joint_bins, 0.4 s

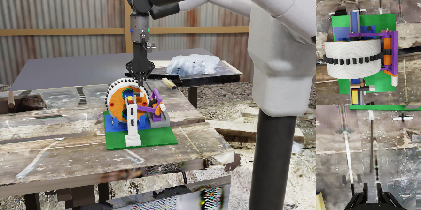R joints 110 54 -129 -74 28 3 72, 464 -345 86, -2 13 -99, 99 12 0, 17. L joints -121 10 127 -74 -61 49 -64, 475 43 186, 0 0 -100, -100 -10 0, 0. Camera 489 1137 531, -6 -93 -36, -100 6 0

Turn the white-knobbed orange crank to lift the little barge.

128 128 128 128 128 128 128 63 117 126 130 133 130 126 113 0
